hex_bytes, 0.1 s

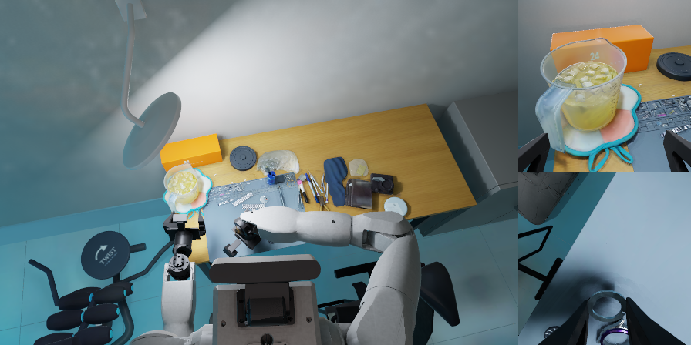R -33 1295 333, 1 100 -2, -72 2 69, 30. L -251 1189 399, -4 32 95, 100 2 3, 89. Camera 1327, 0 90 43, 100 0 0

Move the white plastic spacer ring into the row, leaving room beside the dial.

7F38098187FB7FD7C7B2780080080080080080001C
